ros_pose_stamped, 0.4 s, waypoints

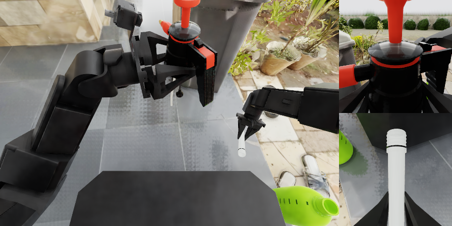R 450 -284 154, -64 25 -73, 37 93 -1, 21. L 450 -4 558, 22 -97 0, -97 -22 1, 66. Base. Camera 218 25 756, 50 0 -86, 0 -100 0
right_pose: {position: {x: 0.4499, y: -0.2838, z: 0.1540}, orientation: {x: -0.177, y: -0.913, z: -0.066, w: 0.363}}
right_gripper: {position: 0.0213}
left_pose: {position: {x: 0.4499, y: -0.0040, z: 0.5582}, orientation: {x: 0.556, y: -0.440, z: 0.551, w: 0.441}}
left_gripper: {position: 0.0658}
base: {forward: 0.0000, left: 0.0000, turn_left: 0.000}

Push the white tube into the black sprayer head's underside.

right_pose: {position: {x: 0.4590, y: -0.2192, z: 0.1970}, orientation: {x: -0.314, y: -0.829, z: -0.165, w: 0.432}}
right_gripper: {position: 0.0182}
left_pose: {position: {x: 0.4498, y: -0.0039, z: 0.5584}, orientation: {x: 0.555, y: -0.440, z: 0.551, w: 0.442}}
left_gripper: {position: 0.0558}
base: {forward: -0.0001, left: 0.0000, turn_left: 0.000}
